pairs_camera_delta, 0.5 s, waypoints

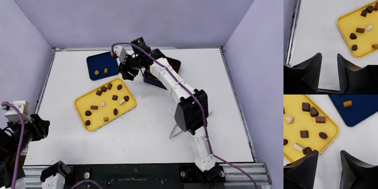R -84 -110 788, -71 11 69, 24 -89 39, 45. L -395 111 611, -8 -52 85, 99 -9 3, 30. Camera 803, -1 -44 -90

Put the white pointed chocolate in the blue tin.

R: position x=-128 y=+123 z=-7 rotation rx=-1.7 ry=-17.0 rz=-23.5 grip=+1 | L: position x=+0 y=+0 z=+0 rotation rx=-0.1 ry=+0.0 rz=+0.0 grip=+1
